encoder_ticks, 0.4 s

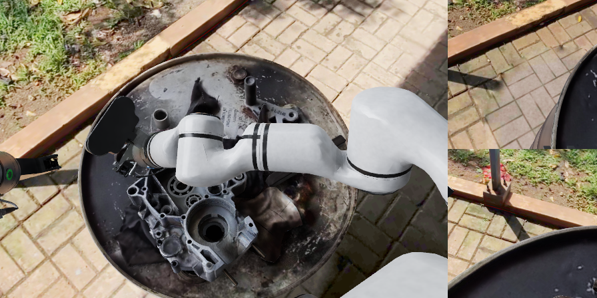R joints 85 122 -127 -34 -137 -40 206, 509 140 28, 53 36 -77, 64 -76 9, 38. L joints -46 -71 107 87 117 80 -209, 483 261 134, 45 -7 -89, -14 -99 1, 19. Camera 142 83 644, 42 -20 -89, -43 -90 0
3011,3436,608,1665,486,1593,4391,38,1519,1239,3261,3037,3382,2955,-324,19

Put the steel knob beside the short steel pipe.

3014,3438,610,1671,489,1594,4389,52,1519,1239,3261,3037,3382,2955,-324,20
